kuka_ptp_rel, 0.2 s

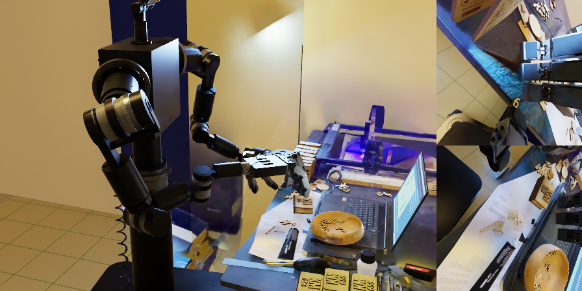R joints 108 -91 -130 -72 109 -26 -103, 410 66 122, -5 8 -100, -99 10 6, 114, tips -112 -40 144, -161 -173 131, -136 -195 131, -110 -215 122. L joints -69 -73 -134 62 -128 -89 -49, 435 342 7, 17 -17 -97, 97 -16 20, 15, tips -111 70 127, -93 92 119, -67 108 120, -45 126 113. Torso joints 32. Base. Camera 570 -1560 885, -20 92 -34, 98 21 0

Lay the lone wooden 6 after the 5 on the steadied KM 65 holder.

L: PTP_REL {A1 0.06, A2 -0.05, A3 -0.08, A4 0.55, A5 0.21, A6 0.30, A7 -0.11}
L: GRIP(20.8)
L: SET_index({index_x -3.1, index_y 4.3, index_z 3.6})
L: SET_middle({middle_x -4.2, middle_y 6.0, middle_z 3.4})
L: SET_ring({ring_x -3.6, ring_y 5.5, ring_z 3.0})
